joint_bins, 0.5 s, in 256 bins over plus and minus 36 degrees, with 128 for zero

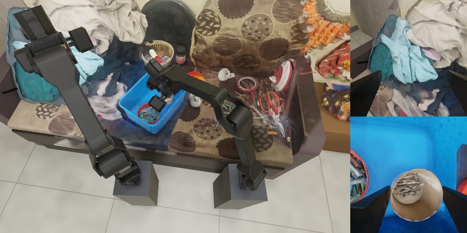R joints 49 120 101 -51 12 -11, 347 108 75, 38 11 -92, 79 -56 26, 64. L joints 33 76 105 -60 0 0, 288 419 397, 72 48 -51, 55 -84 -1, 85. Camera -177 48 849, 47 2 -88, 4 -100 -1

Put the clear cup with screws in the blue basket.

128 130 115 143 128 128 184 128 128 128 128 128 128 252
